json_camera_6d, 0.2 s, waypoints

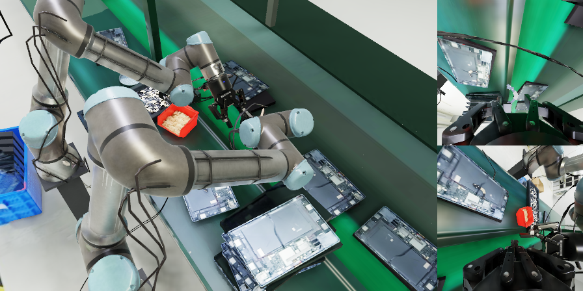R 79 -53 1233, -46 2 89, -44 -88 -20, 3. L 64 -84 1263, 44 88 20, 78 -48 41, 60. Camera 1096, 1 -63 -77
{"right": {"position": [0.079, -0.053, 1.233], "rotation": [-0.774, 0.480, -0.413, -0.436, -0.877, -0.203], "gripper": 0.003}, "left": {"position": [0.064, -0.084, 1.263], "rotation": [-0.453, 0.023, 0.891, 0.777, -0.480, 0.407], "gripper": 0.060}}

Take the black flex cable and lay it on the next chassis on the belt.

{"right": {"position": [0.079, -0.053, 1.233], "rotation": [-0.776, 0.478, -0.411, -0.434, -0.878, -0.203], "gripper": 0.000}, "left": {"position": [0.043, -0.140, 1.240], "rotation": [-0.452, 0.023, 0.892, 0.777, -0.481, 0.406], "gripper": 0.060}}
